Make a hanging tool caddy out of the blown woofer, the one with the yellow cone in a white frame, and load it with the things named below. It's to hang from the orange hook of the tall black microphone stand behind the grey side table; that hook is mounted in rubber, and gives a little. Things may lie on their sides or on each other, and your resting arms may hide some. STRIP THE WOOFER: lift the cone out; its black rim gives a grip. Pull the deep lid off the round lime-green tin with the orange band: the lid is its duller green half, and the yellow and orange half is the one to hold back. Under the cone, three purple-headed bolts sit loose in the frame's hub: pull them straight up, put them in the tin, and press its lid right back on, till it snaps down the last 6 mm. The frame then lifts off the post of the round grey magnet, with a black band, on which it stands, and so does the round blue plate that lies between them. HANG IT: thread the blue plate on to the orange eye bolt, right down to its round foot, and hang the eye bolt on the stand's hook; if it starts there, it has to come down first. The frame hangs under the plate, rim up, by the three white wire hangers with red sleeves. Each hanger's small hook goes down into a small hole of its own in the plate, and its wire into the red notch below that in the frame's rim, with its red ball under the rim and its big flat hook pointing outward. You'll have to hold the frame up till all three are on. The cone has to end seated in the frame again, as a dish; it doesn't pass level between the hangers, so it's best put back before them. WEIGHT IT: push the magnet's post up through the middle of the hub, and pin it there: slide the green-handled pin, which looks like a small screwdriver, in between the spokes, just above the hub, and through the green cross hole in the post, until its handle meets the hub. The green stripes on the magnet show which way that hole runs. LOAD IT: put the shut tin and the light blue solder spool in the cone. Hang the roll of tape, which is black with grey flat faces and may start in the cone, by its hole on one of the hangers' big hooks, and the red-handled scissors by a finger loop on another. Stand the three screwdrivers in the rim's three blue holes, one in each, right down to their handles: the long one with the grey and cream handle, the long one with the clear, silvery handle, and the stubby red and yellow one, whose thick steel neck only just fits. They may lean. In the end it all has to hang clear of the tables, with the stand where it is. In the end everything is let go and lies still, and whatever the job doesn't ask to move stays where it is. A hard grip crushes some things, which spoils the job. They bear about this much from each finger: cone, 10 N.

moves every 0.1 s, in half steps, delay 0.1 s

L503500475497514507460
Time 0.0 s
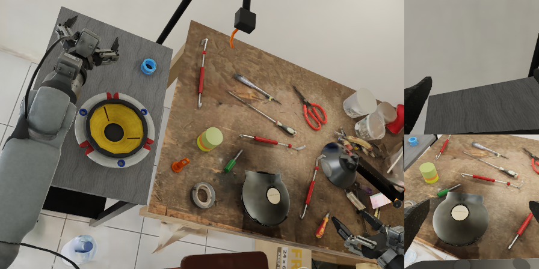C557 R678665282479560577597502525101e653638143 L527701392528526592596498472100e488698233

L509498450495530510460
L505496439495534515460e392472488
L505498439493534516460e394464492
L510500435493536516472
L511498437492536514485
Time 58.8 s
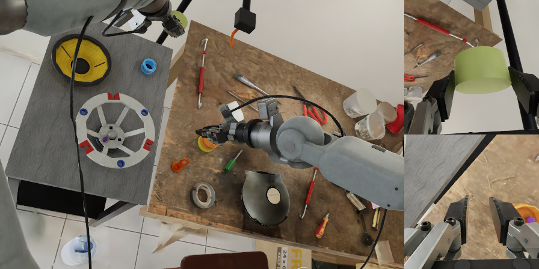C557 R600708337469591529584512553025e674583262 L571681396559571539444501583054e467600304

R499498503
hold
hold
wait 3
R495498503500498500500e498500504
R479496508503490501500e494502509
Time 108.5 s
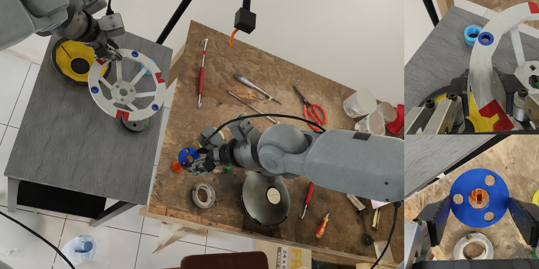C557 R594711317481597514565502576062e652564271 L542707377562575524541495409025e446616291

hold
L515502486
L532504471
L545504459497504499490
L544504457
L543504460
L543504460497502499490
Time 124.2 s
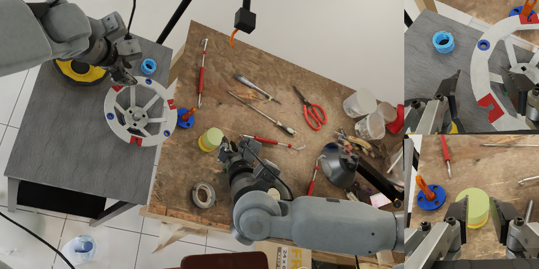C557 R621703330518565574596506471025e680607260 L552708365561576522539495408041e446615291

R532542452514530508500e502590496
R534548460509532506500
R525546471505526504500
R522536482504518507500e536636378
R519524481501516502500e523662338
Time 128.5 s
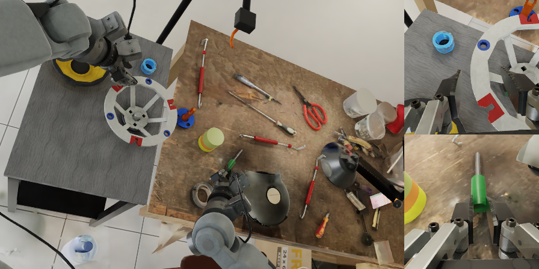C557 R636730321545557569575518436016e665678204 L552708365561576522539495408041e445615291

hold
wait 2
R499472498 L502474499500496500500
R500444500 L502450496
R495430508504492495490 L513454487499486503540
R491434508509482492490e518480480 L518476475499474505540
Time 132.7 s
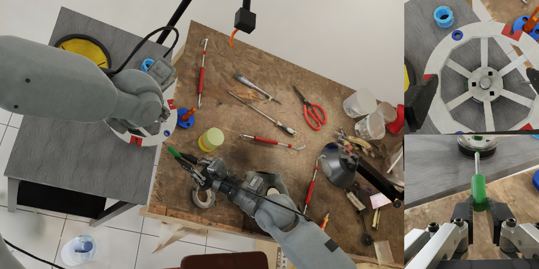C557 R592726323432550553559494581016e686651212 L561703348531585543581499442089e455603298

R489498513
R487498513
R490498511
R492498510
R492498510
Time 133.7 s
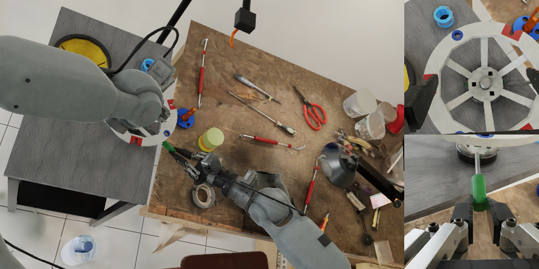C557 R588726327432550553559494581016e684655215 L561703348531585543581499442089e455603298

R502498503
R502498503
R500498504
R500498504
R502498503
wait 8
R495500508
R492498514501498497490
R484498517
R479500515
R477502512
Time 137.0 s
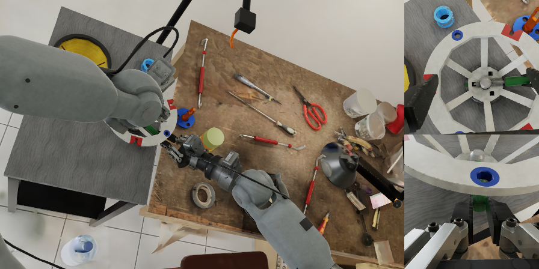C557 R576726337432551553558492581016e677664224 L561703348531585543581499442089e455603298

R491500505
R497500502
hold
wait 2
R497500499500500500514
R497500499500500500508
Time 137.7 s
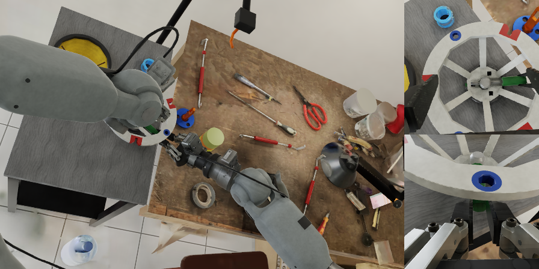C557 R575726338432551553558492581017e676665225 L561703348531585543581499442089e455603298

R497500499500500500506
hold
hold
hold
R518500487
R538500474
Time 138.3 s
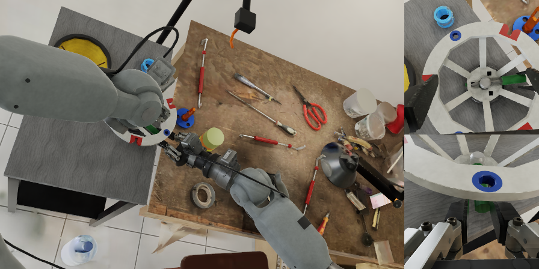C557 R575726337432551553558492581024e677665224 L561703348531585543581499442089e455603298

R548502471
R537500475
R527498479
R516498488
R515500491
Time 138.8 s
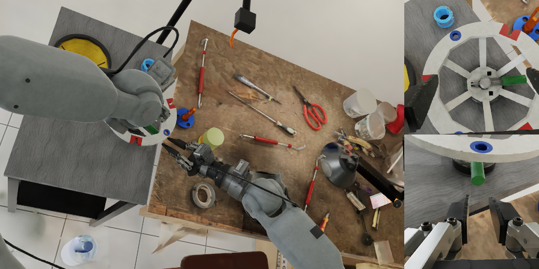C557 R583726332433551553558492581024e681659219 L561703348531585543581499442089e455603298

R513498490500498500500
R517500490
R515498493
R512500493
R508500493
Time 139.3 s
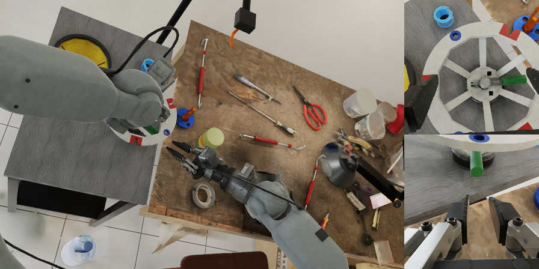C557 R587726330432551553557492581024e683657217 L561703348531585543581499442089e455603298

R508498493
R510498494
R509498495
R505500497
hold
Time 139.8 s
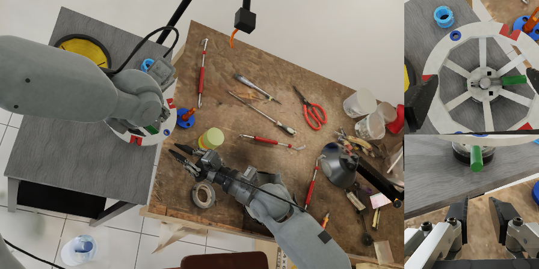C557 R588726329432551553557492581024e684655216 L561703348531585543581499442089e455603298

hold
hold
R504480500 L478510518498492501460
R506462499 L456518539497486502460
R504454500 L443522549497484502460
R523462495493506497500 L443524549497484502472
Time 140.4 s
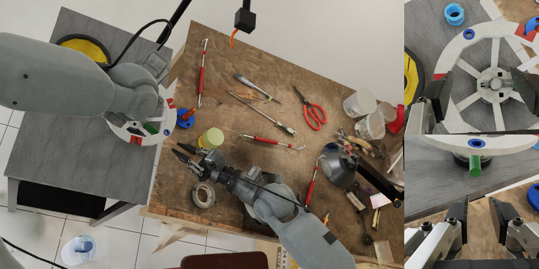C557 R589722328432551553558492581024e685652215 L556705353529585543584499446055e454603297

R546468491489512493500 L444526546495482503483
R553470491489514493500 L445526545495484503492
R553474487489514493500 L444524546497484502500
R558476484485514490500 L442524547497482502500
R561476484485516490500 L444524546495484503500
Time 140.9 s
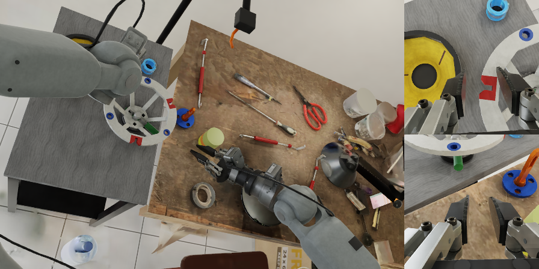C557 R602715326442561554566498575024e690640211 L543710365521587544591499459033e453605296

R560472487488516491500 L466516528497490502500
R562474483487516489500 L487506510
R562476486487514489500 L499504498e507488503
R560476487485514490500 Le507486503
R564476487485518490500
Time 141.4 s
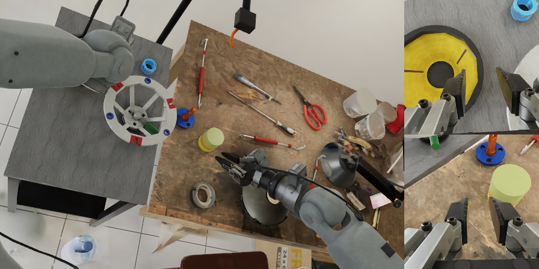C557 R618710322455573552577502564024e694625206 L538713370518588543593499464033e453605297

R561474489488516491500
R560476487488514491500
R564474489487516489500
R560476491489514490500
R535482495494508494500
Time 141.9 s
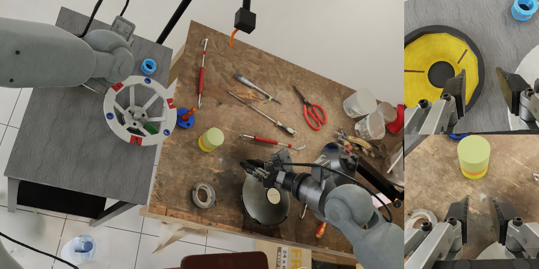C557 R634704318469582547586503552024e694613203 L538713370517588543593499464033e454604297

R529488494494508494500
R529488494492508495500 Le504488502
R531486497494508494500 Le505486501
R527488498495506496500
R522492498496504498500
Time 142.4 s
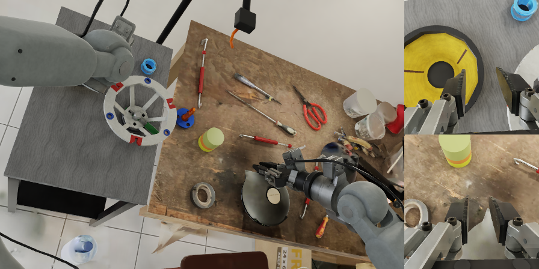C557 R641701316475587544589502545024e694609201 L538713370517588543593499464033e454603297

R518494499496504498500
R513494499
R512494500499504498500
R513496499
R512496500499502498500
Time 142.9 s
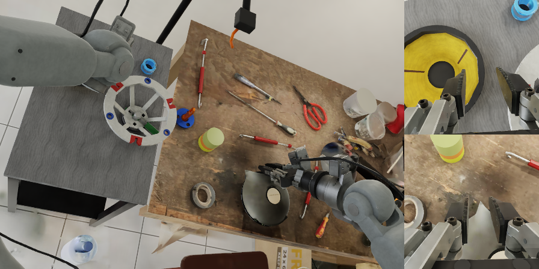C557 R645700316478588542590502543024e694607201 L538713370517588543593499464033e454603297

R512496500499502498500
R509498499
R506500499
Re499488505
Re499490505
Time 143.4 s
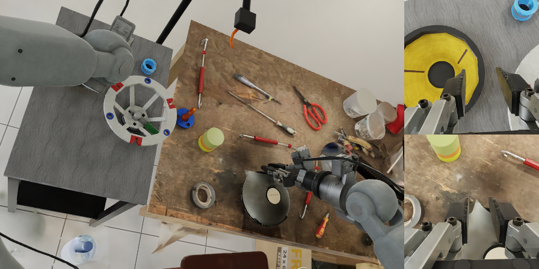C557 R646699316479588542591502542024e694606200 L538713370517588543593499464033e454603297

hold
hold
hold
L505520504
L507534508
L503542505
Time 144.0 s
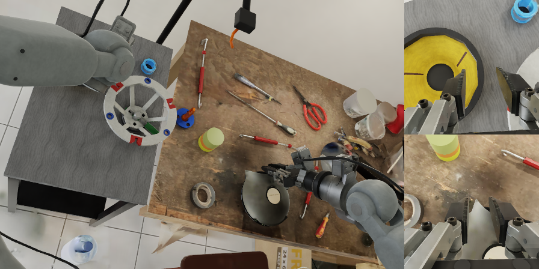C557 R647699315479588542591502542024e694604201 L539714371518588544593499464033e455603298

L500536504
L500528504
L501524502
L498518501
L500516500
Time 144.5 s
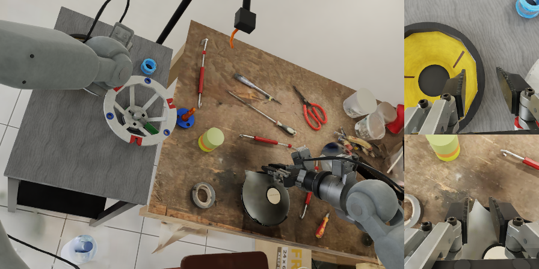C557 R647699315479588542591502542024e694604201 L539721372518588544593499464033e458607300

L498516501
L500518500
L498520501
L500514500500502500482
L499508498500502500482
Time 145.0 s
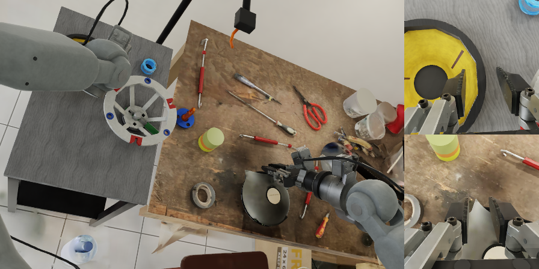C557 R647699315479588542591502542024e694604201 L540724373518588544593499464030e459609301

L499504498500500500488
L496504498
L496504498
L496504498
L496504498
L496504498498500501493
L499502498500500500493
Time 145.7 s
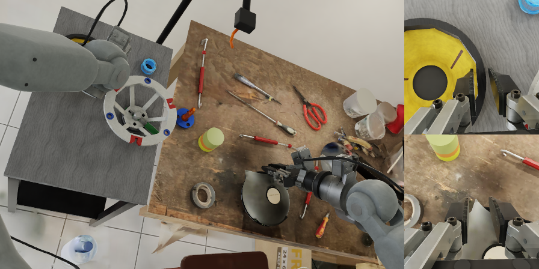C557 R647699315479588542591502542024e694604201 L540725373518588544593499464015e459609301

hold
hold
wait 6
L500478500
L500456500
L503436505
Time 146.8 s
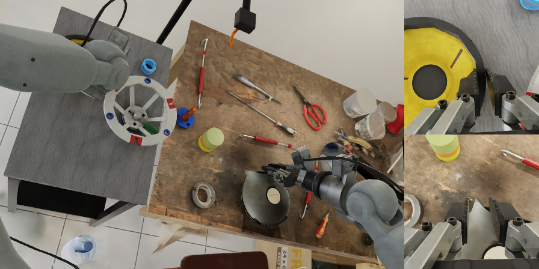C557 R647699315479588542591502542024e694604201 L539724372518589543593499464010e459608300

L504434507
L504458507
L504482507
L501494502
L501496502
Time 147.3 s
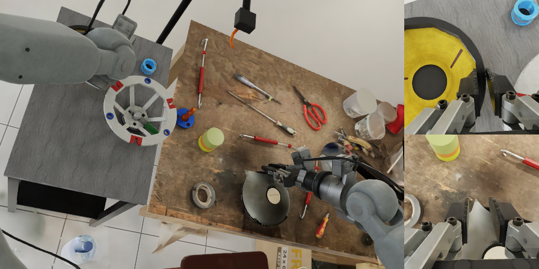C557 R647699315479588542591502542024e694604201 L539715372518588544593499464010e457603299

L501496502
L502496503
L502496503
L501496502
L501496502
L501496502
L500496504
L500496504
L502496503
L501496502
L501496502
L503464510509506511500
L505434516518512522500
L528416504521520523500
L538420486518522522500
L549440468513522518500
L554458458510520513500
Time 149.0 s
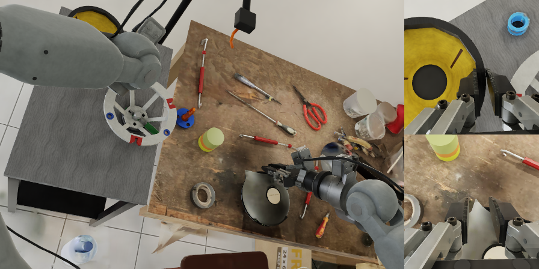C557 R647699315479588542591502542024e694604201 L543700372509584553586520454010e461595300

L548468456508516509500e533460508
L550476455505512504500e535464507
L551482453504510502500
L550488448503510501500
L554496446497508495500
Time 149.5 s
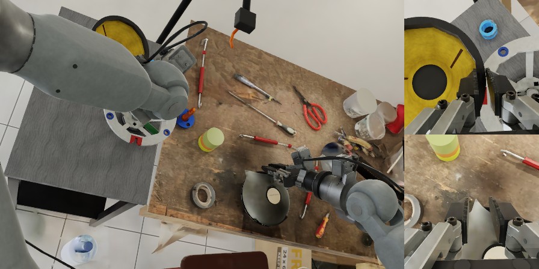C557 R647699315479588542591502542024e694604201 L555694360510582557579528446010e468588302

L554504446492504491500
L551508450491502489500
L552514447488504488500
L547516450487504487500
L541514456488504488500
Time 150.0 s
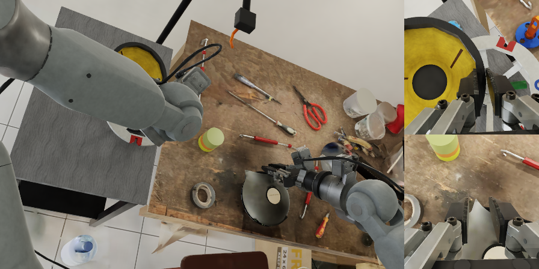C557 R647699315479588542591502542024e694604201 L567696347519584550579517441010e471590304

L530512465490502492500
L527512474490500492500
L521514478490500492500
L517514485491500494500
L514510489494500494500
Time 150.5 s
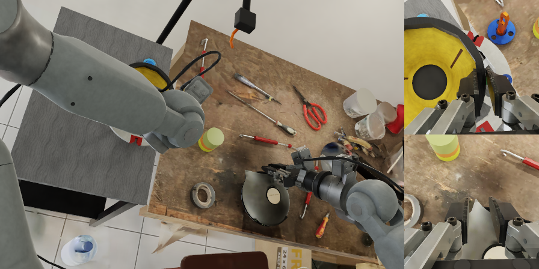C557 R647699315479588542591502542024e694604201 L574699340526587542580505440010e472593305

L511508491495498496500
L511508491495498496500
L511506491495500496500
L513506490495500496500
L510506494495500496500
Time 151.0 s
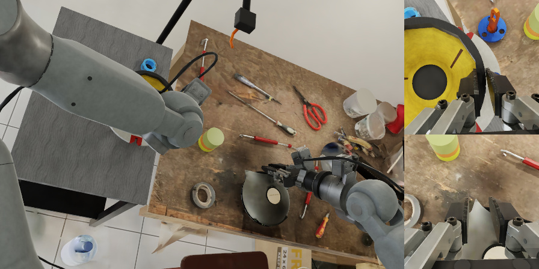C557 R647699315479588542591502542024e694604201 L576701337529588538580500440010e472595305

L505504497
hold
hold
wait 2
L503516501
L503532501
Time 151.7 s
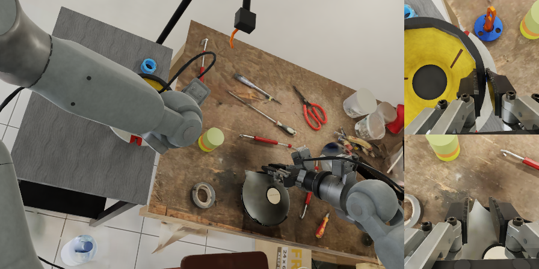C557 R647699315479588542591502542024e694604201 L577702336530588537580498440010e472596305

L499540498
L499540498
L499536498
L499536498
L499522498500498500523
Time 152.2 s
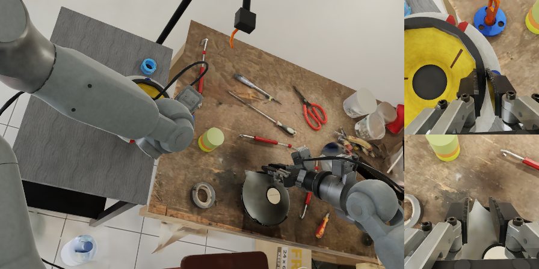C557 R647699315479588542591502542024e694604201 L577711336530588537580497440010e473601307

L500508500500498500523
L500500500500500500516
hold
hold
hold
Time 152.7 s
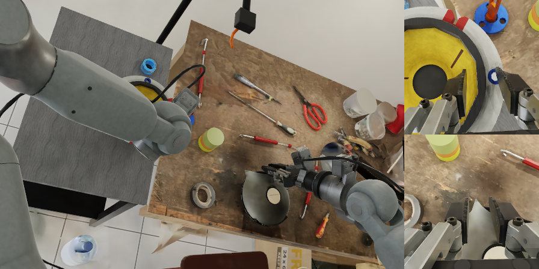C557 R647699315479588542591502542024e694604201 L577713336530588537581497441031e474602307

hold
L499484498
L497466495
L495454496
L495452496
L499470498
L501488502
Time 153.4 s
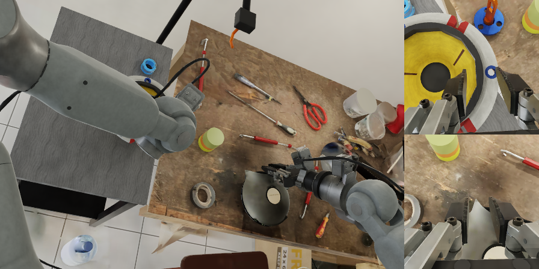C557 R647699315479588542591502542024e694604201 L576705335530588537581497441031e471598306

hold
hold
L521484504511510503540
L542470507520522506540
L565470503521526504532
